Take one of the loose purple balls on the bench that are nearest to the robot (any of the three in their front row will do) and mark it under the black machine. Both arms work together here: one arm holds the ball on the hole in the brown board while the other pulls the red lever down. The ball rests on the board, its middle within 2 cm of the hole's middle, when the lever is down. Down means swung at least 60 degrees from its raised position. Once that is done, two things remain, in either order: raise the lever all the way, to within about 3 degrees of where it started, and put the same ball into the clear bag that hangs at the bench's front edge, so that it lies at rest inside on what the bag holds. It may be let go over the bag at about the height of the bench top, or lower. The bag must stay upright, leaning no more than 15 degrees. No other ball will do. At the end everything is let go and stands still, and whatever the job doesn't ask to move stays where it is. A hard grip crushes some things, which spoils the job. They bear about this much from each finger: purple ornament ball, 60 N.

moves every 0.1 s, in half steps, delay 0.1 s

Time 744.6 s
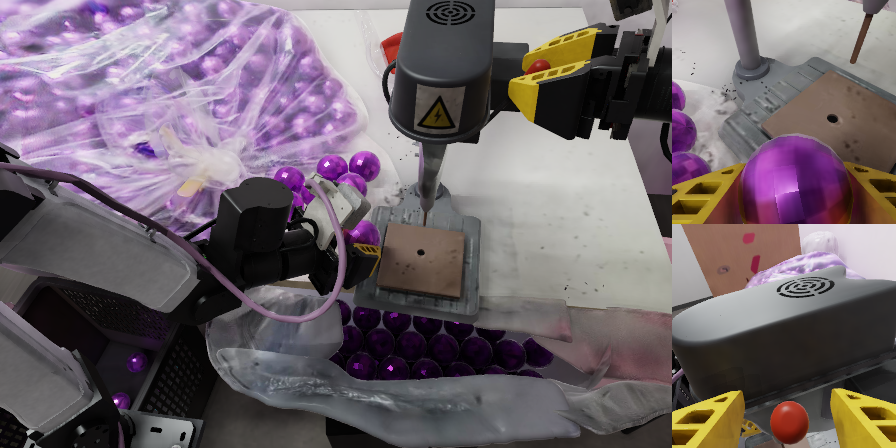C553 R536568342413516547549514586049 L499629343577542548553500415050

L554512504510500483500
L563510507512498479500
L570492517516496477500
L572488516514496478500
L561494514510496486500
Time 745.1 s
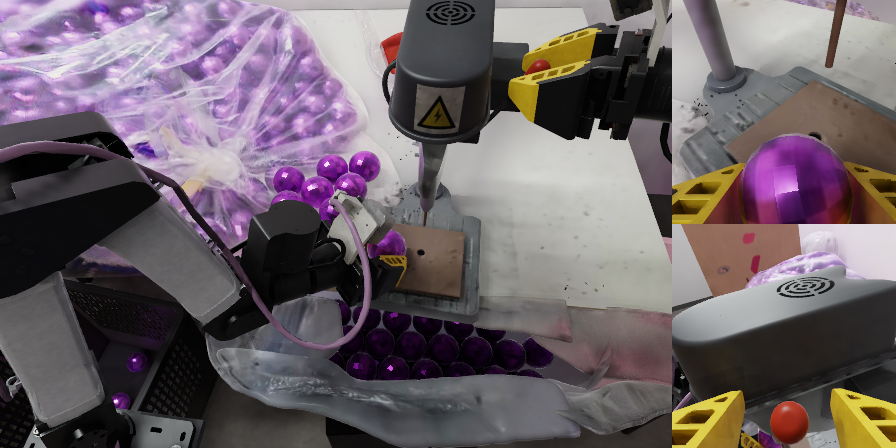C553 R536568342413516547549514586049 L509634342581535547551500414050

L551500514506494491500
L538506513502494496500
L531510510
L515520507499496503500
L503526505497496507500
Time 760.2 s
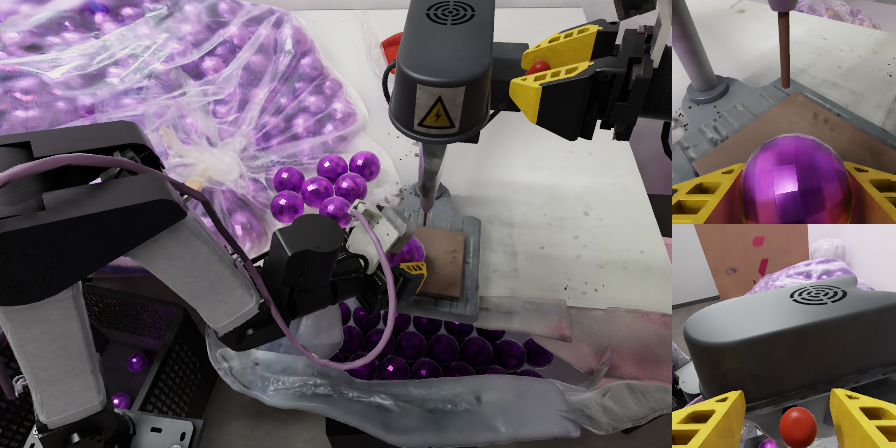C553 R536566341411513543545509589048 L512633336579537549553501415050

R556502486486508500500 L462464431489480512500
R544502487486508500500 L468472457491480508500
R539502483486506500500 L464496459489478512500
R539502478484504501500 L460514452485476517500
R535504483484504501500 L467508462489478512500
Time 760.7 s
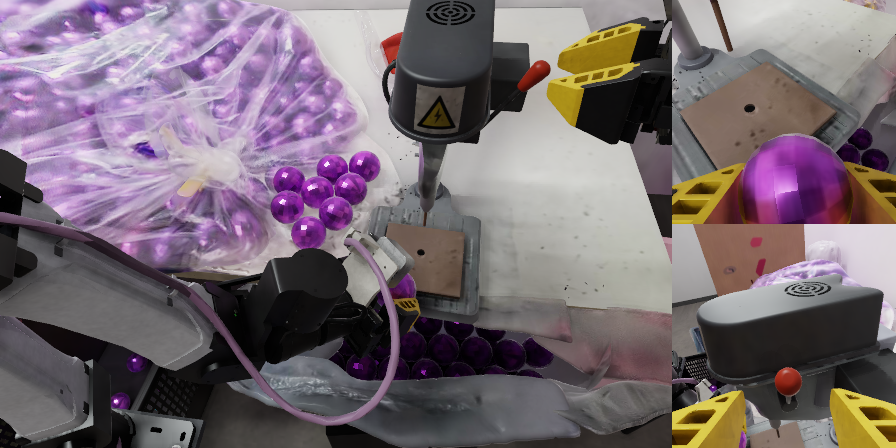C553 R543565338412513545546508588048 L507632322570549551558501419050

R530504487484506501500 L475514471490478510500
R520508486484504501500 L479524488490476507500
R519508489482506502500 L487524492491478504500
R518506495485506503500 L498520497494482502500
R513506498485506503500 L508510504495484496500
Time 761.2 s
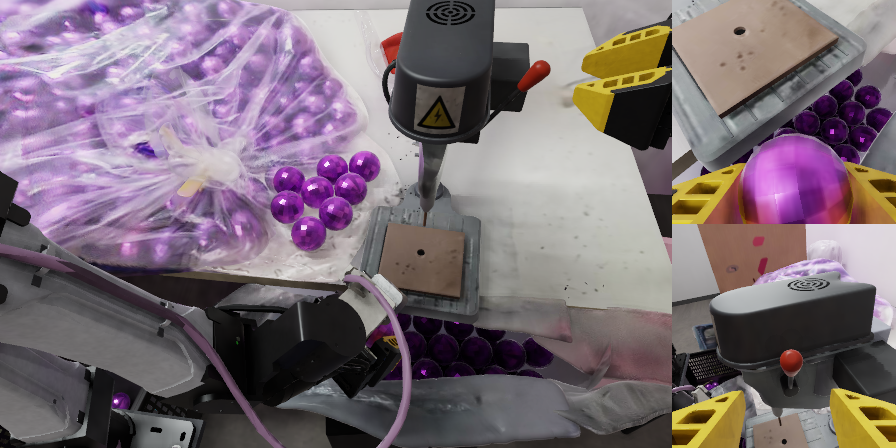C553 R547565335411513544546508589048 L500642315558562553565504424050

R510506500485506503500 L516500509497486492500
R510506500484508501500 L518494509499490491500
R511506502484508501500 L520486508500492490500
R511506502484508501500 L522484507500492490500
R511506505484508501500 L522484507500492490500
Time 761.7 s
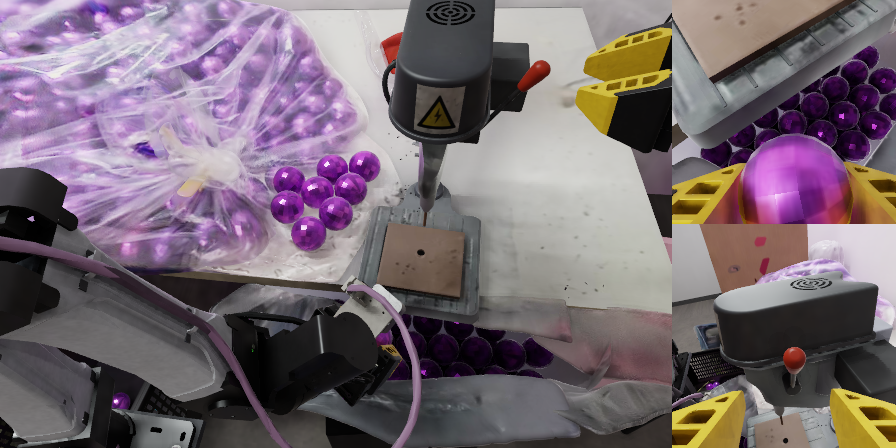C553 R547565335411513544545507589048 L499646315553566554569504427050

R511506505484508501500 L522488507499494491500
R511506505485508503500 L520492508499494491500
R511506505485508503500 L520488508500494490500
R511506505485508503500 L520482508502496489500
R511508505484508501500 L521474510504496488500
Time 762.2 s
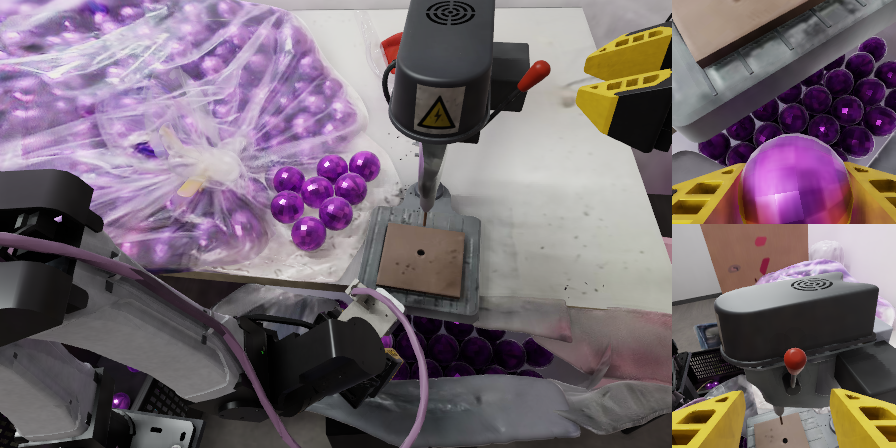C553 R547565335411513544545507589048 L499650315550568553570504429050

R511508505482510502500 L523472509504496488500
R511508505482510502500 L523472509503496486500
R511506505482508502500 L523472509504496488500
R511508505484508501500 L520472508504498488500
R511508505482508502500 L520472508504498488500
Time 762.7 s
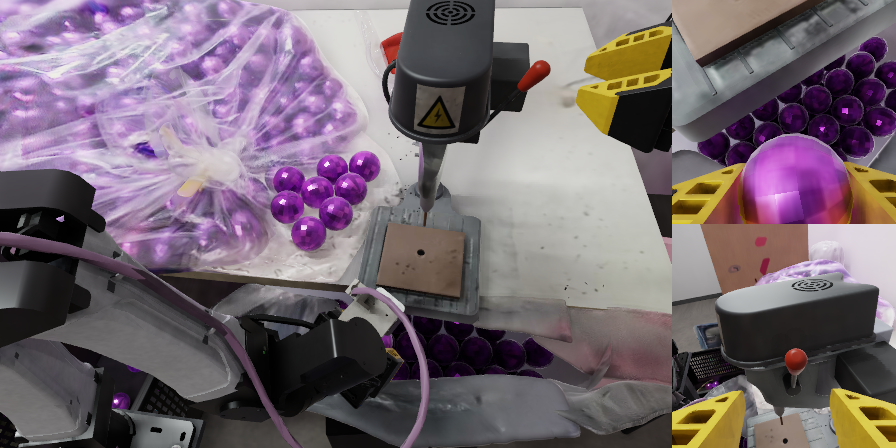C553 R547564335411513544545507589048 L499649315550568553570504429050

R511508505482508502500 L520472508504498488500
R512508506482510502500 L520474508504498488500
R512508506482510502500 L520472508504498488500
R512508506482508502500 L520472508504498488500
R512508506484508501500 L520472508504498488500
R512508506484510501500 L520474508504498488500
R512508506482510502500 L520472508504498488500
R512508506482510502500 L520474508504498488500
R512508506482508502500 L520474508504498488500
R512508506482510502500 L520474508504498488500
R512508506482510502500 L520474508504498488500
R512508506482510502500 L520474508504498488500
R512508506485510503500 L519476506504498488500
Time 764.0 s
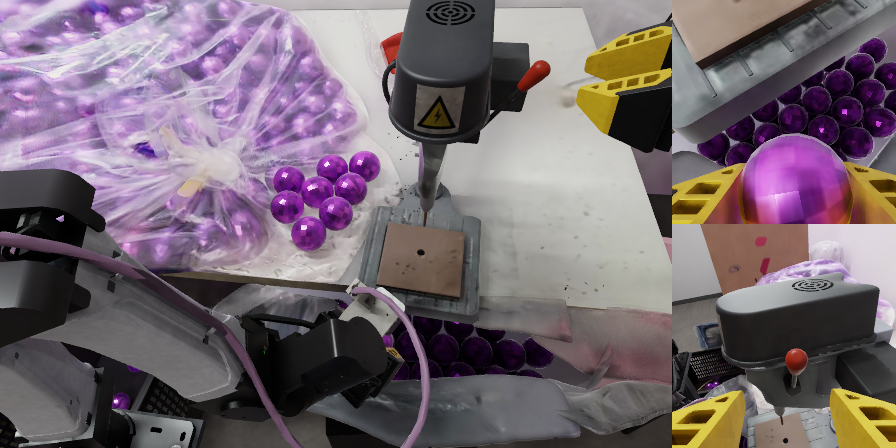C553 R547564335411513544545507589048 L500649315550568554571504429050

R512508506482508502500 L513480505503498491500
R511508505485508503500 L509486503501498494500
R509508506487508502500 L507488503
R509510506488508501500 L506490501
R509510506488508501500 L501492502
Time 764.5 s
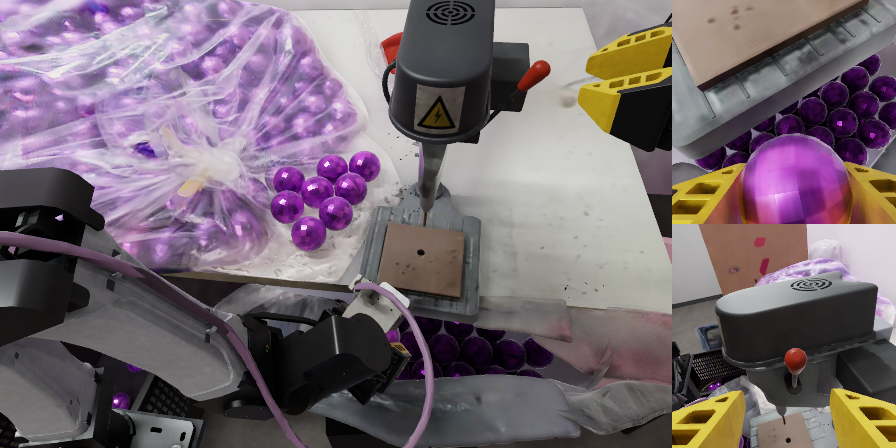C553 R547564335411513544545509589048 L502647316552565555571502430050

R509510506488508501500 L498494501
R509510506488508501500 L498494501501500497517
R509510506488508501500 L500494500501500497517
R509510506488508501500 L500494500501500497512
R509510506490508500500 L500494500
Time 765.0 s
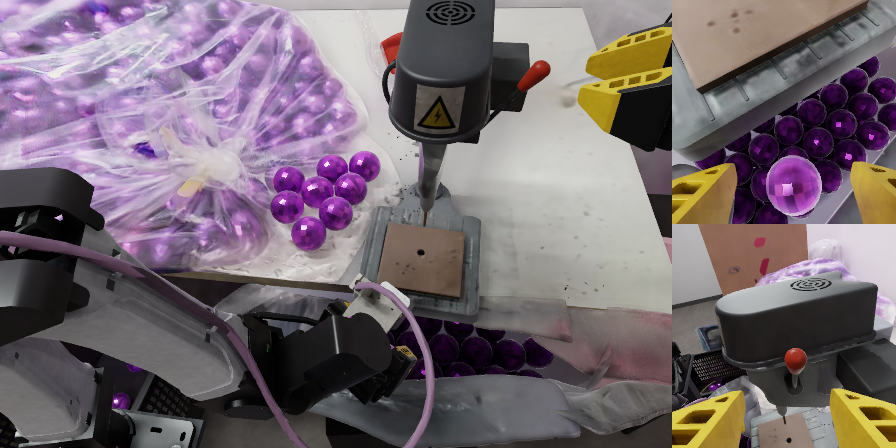C553 R547564335411513544545510589048 L502647316552565555571502430066

R509508506490506500500 L498496501
R508508504490506500500 L498496501
R508508504490506500500 L496476498
R508508504493506500500 L493456493
R507506507493506500500 L489432491
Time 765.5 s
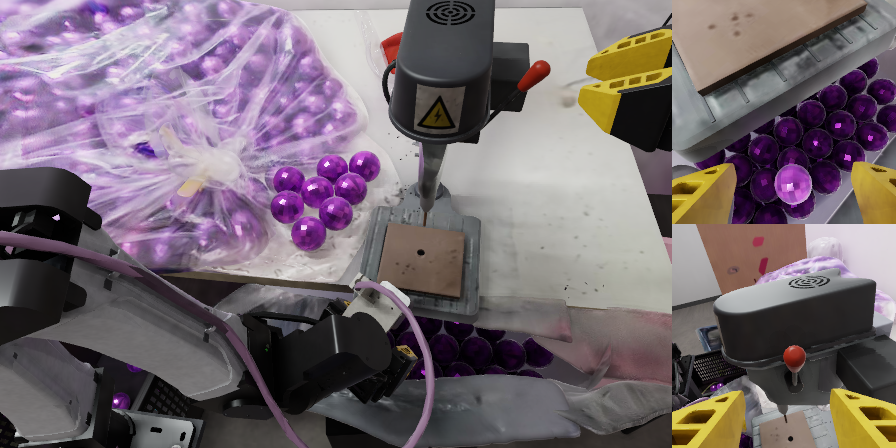C553 R547565335411514544546511588048 L502644316553564555571501430066

R507506507493506500500 L485422489
R506506505494506499500 L482434488499500506500
R506506505494506499500 L478450489498500511500
R506506505494506499500 L476482490497500514500
R506506505494506499500 L478500493497500514500
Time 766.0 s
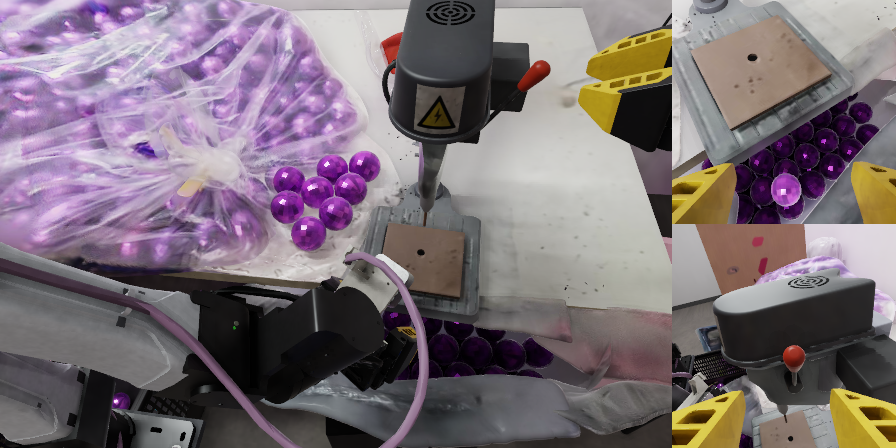C553 R547565335412514545546511588048 L503629314556561556571498430066

R506506505494506499500 L481512494498500511500
R506506505494504499500 L488508496498500508500
R506506505494504499500 L493502497
R505504504496504501500 L493500497
R504504502 L496500498
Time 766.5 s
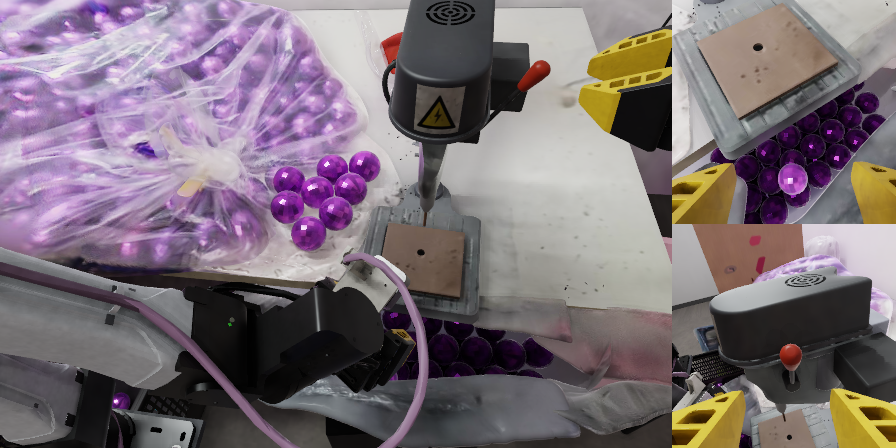C553 R548565335412515546547512587048 L501630314553564555571501430066

R504504502 L498498497
R504504502 L498498497
R504504502 L498498497
R504506502 L498498497
R503504501 L498498497
R503506501 L498498497
R503506501
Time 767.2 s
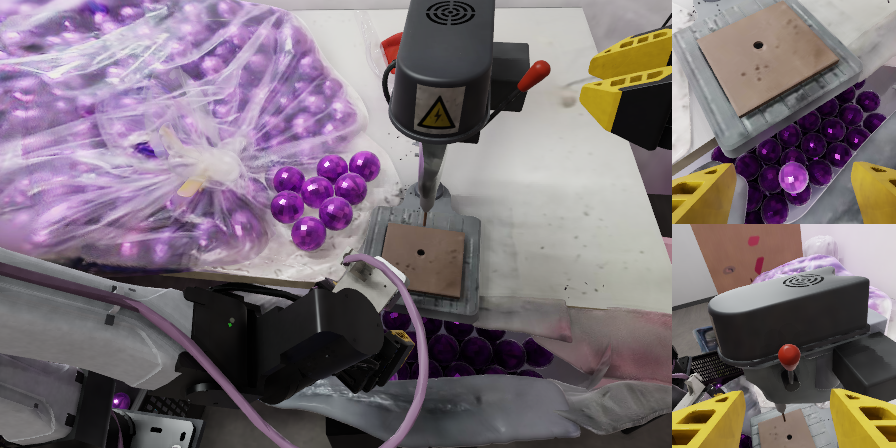C553 R548565335412515546548512587048 L500630314553565555571502430066

R501506502 L500496500
R502506503 L500494500
R502506503 L501496502
R503506501
R503506501
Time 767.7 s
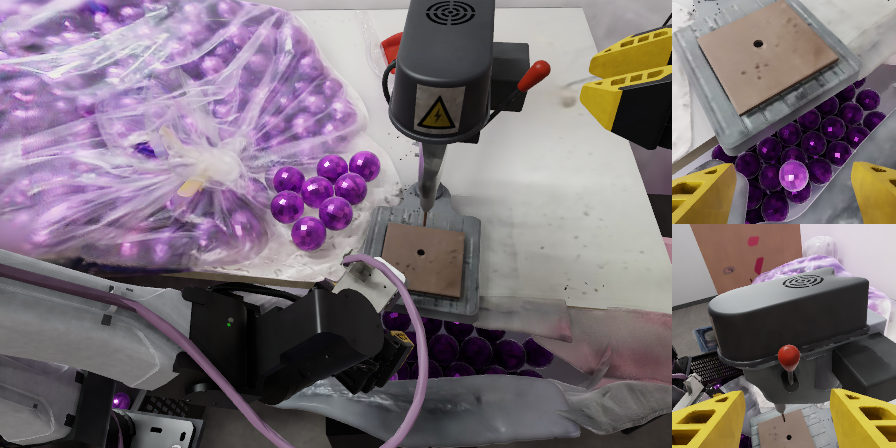C553 R548565335413515546548512587048 L500630314553565555571502430066

R503506501
R503506501
R503506501
R501506502
R500506500
R500506500
R500506500
R500506500
R500506500
R500506500
R500506500
R500506500
R500506500
R500506500
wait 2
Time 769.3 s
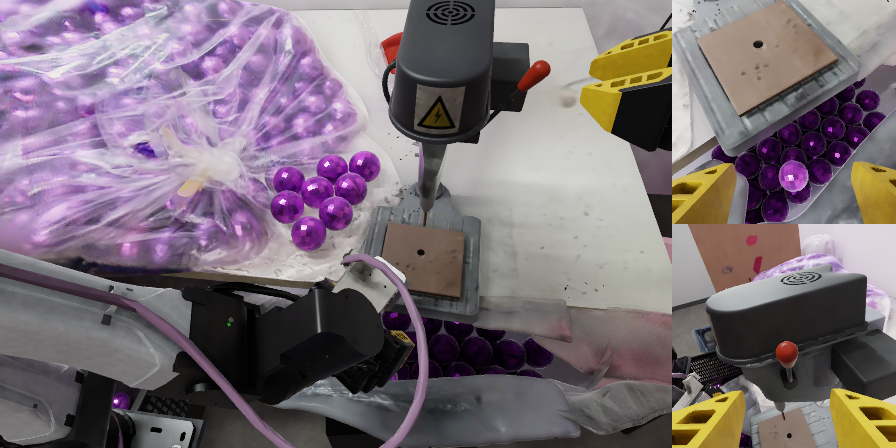C553 R548565335413515547548513586048 L500630314553565555571502430066

done
